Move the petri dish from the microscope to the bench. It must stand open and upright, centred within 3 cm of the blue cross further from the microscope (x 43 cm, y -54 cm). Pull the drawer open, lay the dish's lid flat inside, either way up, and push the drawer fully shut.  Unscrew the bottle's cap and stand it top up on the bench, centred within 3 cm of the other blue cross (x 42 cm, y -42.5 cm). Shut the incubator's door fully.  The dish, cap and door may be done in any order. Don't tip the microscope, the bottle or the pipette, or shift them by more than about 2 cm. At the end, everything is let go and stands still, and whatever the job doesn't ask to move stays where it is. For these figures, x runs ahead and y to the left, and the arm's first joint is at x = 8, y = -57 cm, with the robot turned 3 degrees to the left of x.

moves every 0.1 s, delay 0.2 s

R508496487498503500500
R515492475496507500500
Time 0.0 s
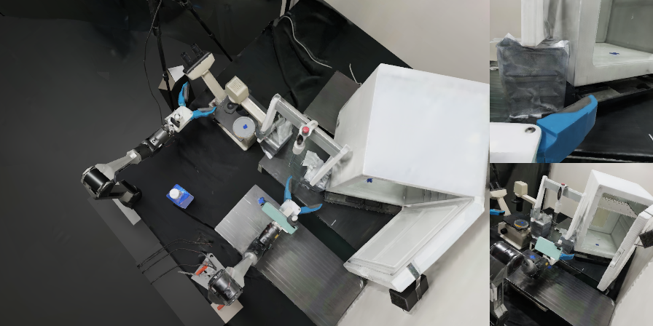C578 R568847295569500572572498431144

R521487465494509500500
R516486473496507499500
R515484470496507499500
R515481467495508498500
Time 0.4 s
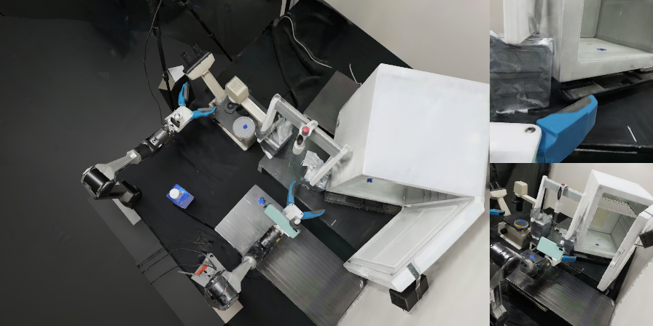C578 R572847288573505568568495427144

R517477460495510498500
R513480471496507498500
R511481469497507498500
R510481465496508499500
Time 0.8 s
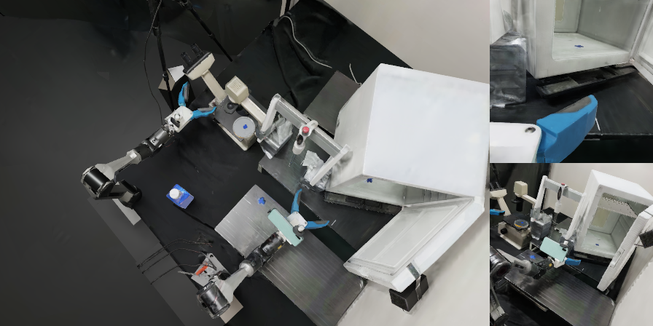C578 R576844278579510561562491422144

R510479458495509499500
R507482470496507498500
R505482468496507499500
R504482464495508499500
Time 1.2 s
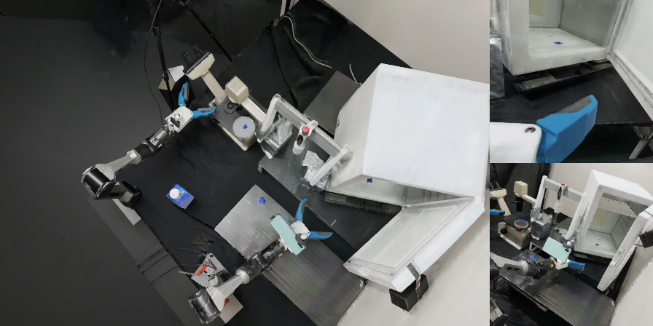C578 R579842268583513555556487418144

R503480456495509500500
R502482468497507499500
R499484468497507499500
R496484464495507499500
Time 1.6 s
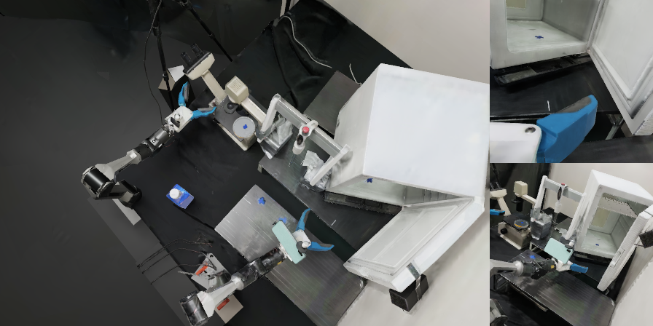C578 R580839255587518546548483414144

R495483456495509500500
R497485468497506500500
R493486469497506500500
R490486465496507500500
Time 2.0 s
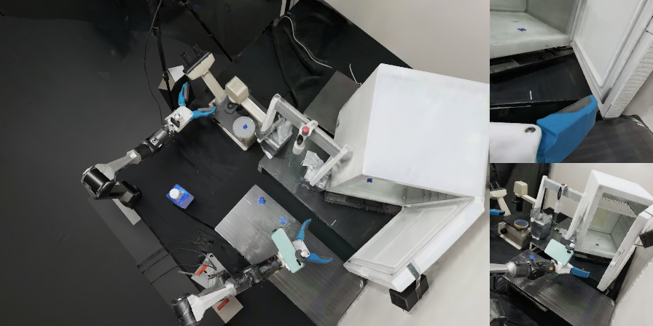C578 R579837244590521538542479412144

R487485458495508500500
R491486469496506499500
R488488470495506500500
R484489467494507500500
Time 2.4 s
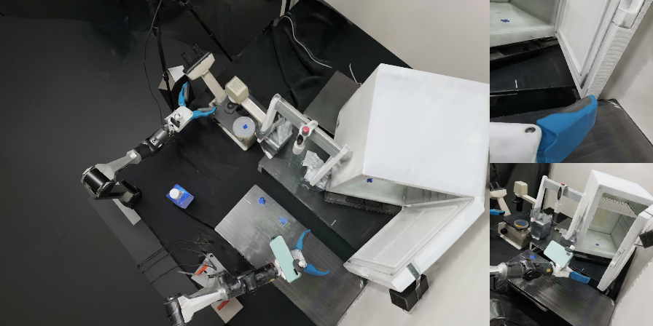C578 R576836233592525530536477409144

R479489460493508501500
R485489470495506500500
R483491471496506501500
R479492470496507501500
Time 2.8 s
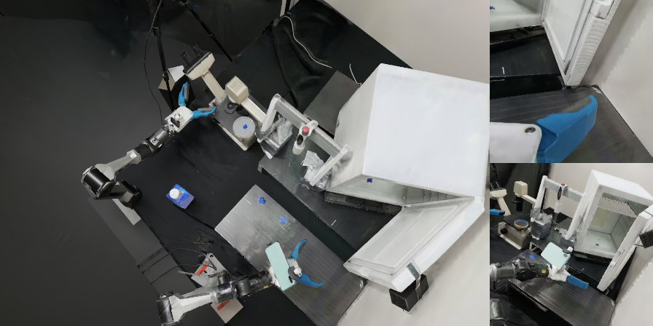C578 R571835224593529523531473409144

R473493465495508501500
R480493475496506500500
R478494474496506501500
R474494472495507501500
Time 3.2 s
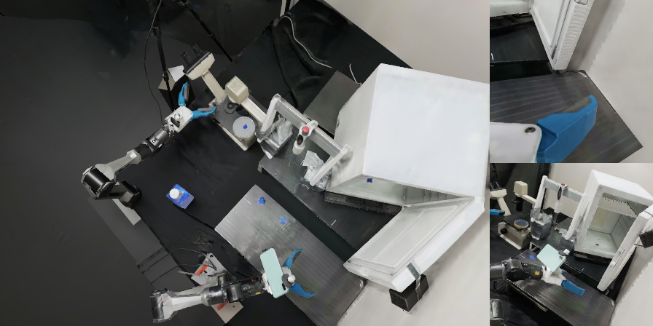C578 R564835214593533514524470408144

R468497468495508502500
R476496476496506501500
R474497477496506501500
R471499477495506502500
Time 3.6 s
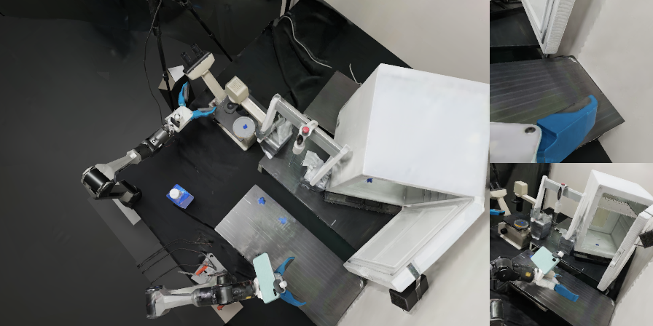C578 R555835206593536506519467408144

R464501473495507503500
R473499479495506502500
R472501481495506502500
R468503482495506502500
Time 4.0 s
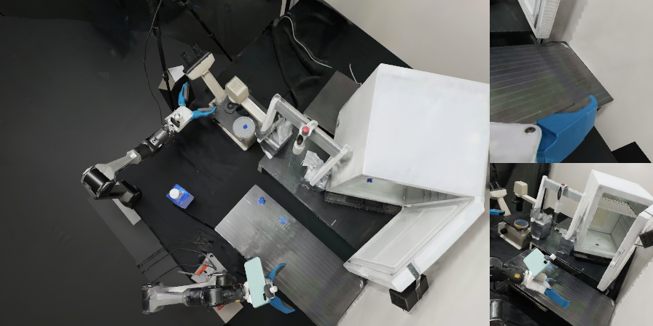C578 R546837200592539499515465408144

R463505485496506503500
R471503489497504502500
R475503491497504502500
R478502494498503501500
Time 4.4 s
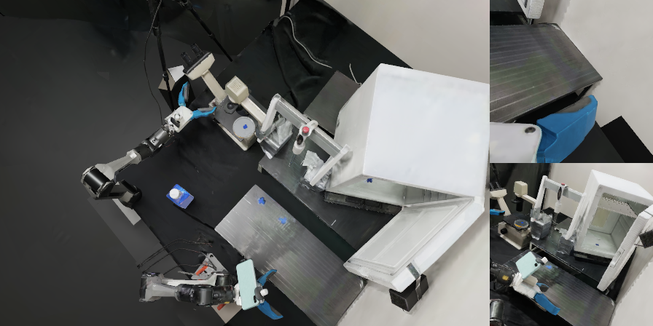C578 R536839194590543491509461409144

R479501494497503501500
R481501496498502500500
R484500497498502500500
R487499497
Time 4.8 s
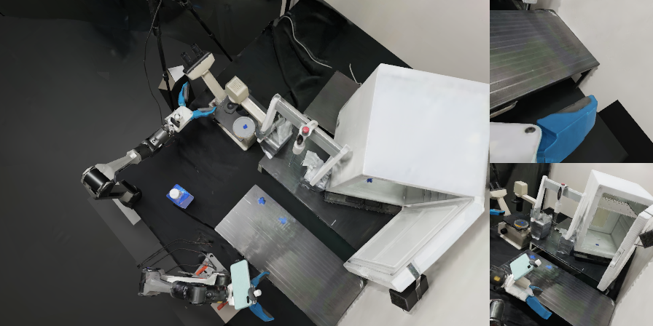C578 R530842192588545487507459409144

R489498497498502500500
R490497498
R490497498
R490498498499501499500
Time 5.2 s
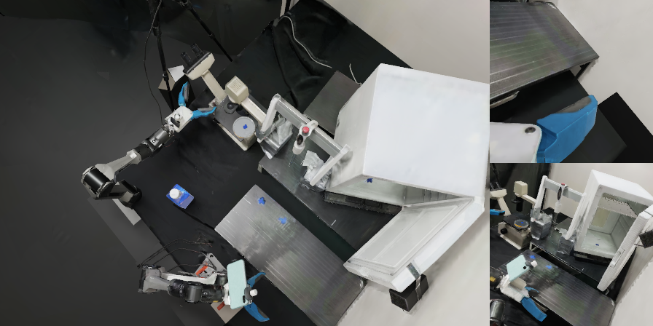C578 R526843190587547484506458409144

R492497498
R495496499
R497494499
R498494499
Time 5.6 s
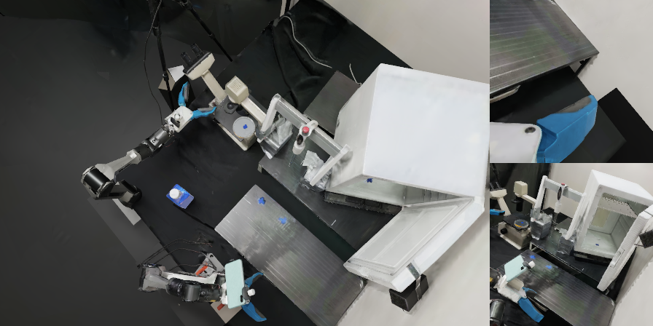C578 R524844190587547484506458409144

R498494499
R498494499
R498495499
R499497499
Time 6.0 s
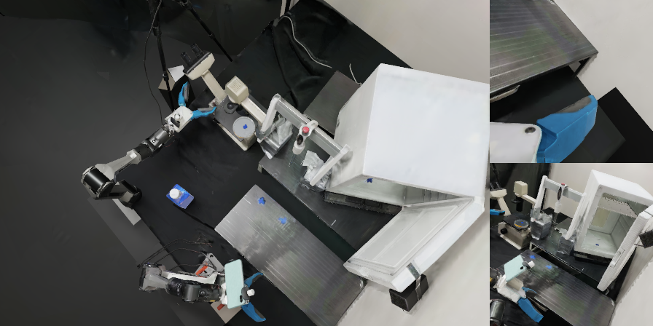C578 R524844190587547483505458409144

hold
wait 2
R505503498496498507500
R510507496492496513500
R516511493490494518500
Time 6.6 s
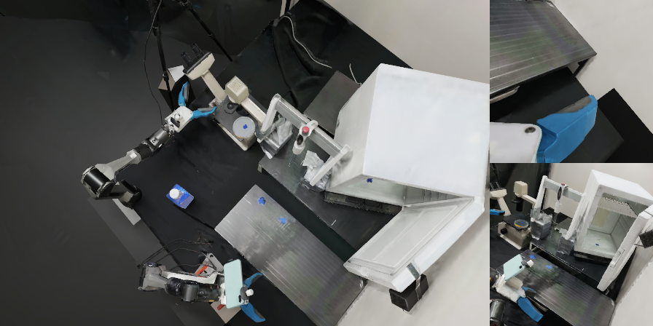C578 R523843190587546483505457410144

R520515492490493521500
R522517490492491521500
R523518488494490521500
R522520488496490520500
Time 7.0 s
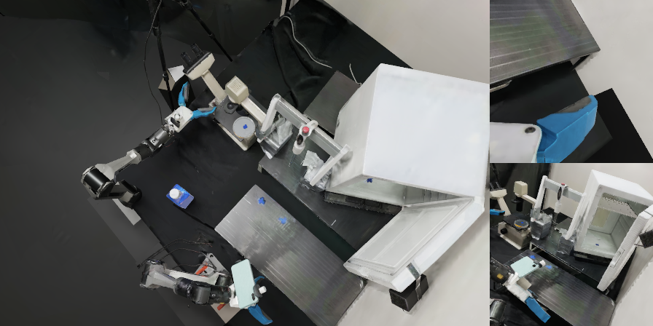C578 R528845187578559481518449416144

R518515486497492514500
R521517487500489514500
R524521486502486514500
R526526480503486515500
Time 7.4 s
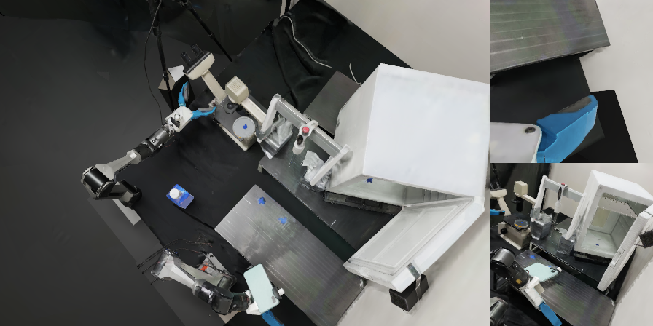C578 R534850182566573483535449421144

R521524480503488512500
R519529488507488510500
R519535493511488508500
R515533498511490507500
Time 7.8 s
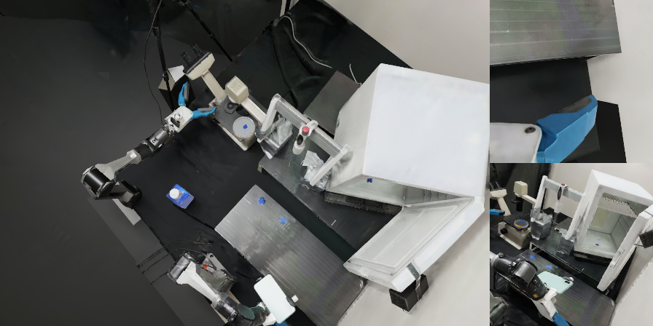C578 R541856176557582491551457426144

R513534509514491505500
R512536517517492503500
R509529518515494502500
R509528523516496501500
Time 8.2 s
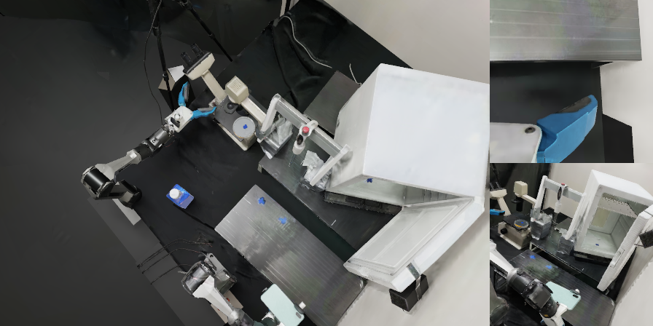C578 R547868174550586509563471428144

R509525524516498501500
R510524524515498500500
R507518518512499500500
R507513516509501500500
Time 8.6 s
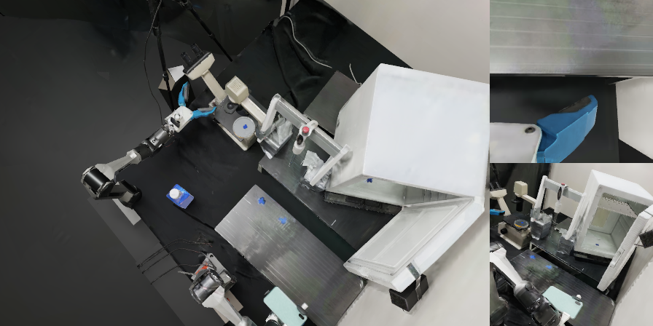C578 R550875180548584524567482428144

R506510516508502501500
R506509517508502501500
R505509516507501501500
R504508516507501501500
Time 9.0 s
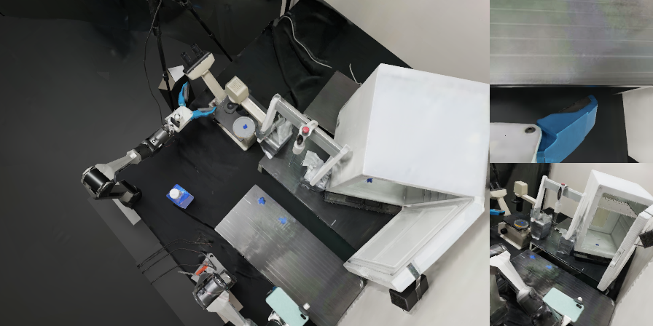C578 R553878183550582530567486427144

R503508515507501501500
R503508515507502502500
R503508514506501502500
R502507513506501502500
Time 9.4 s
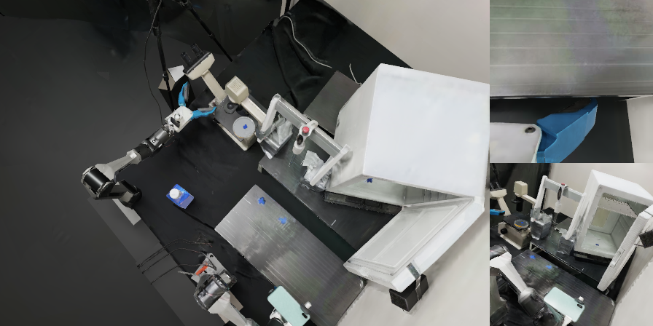C578 R554879186550580532567488426144

R501505512505501502500
R500504511505502501500
R500504511505502501500
R500504511505502501500
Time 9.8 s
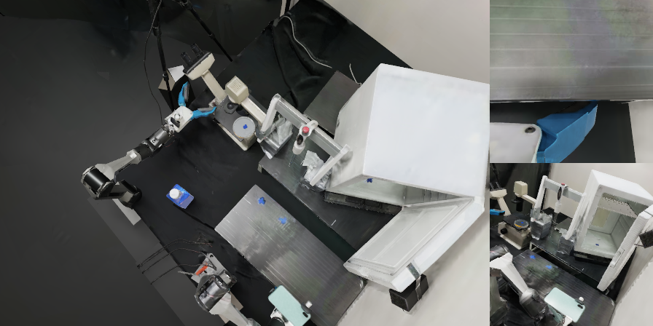C578 R555880186550580533567488427144

R500503510505501501500
R500502509504501501500
R500501507504501501500
R500500506503501501500
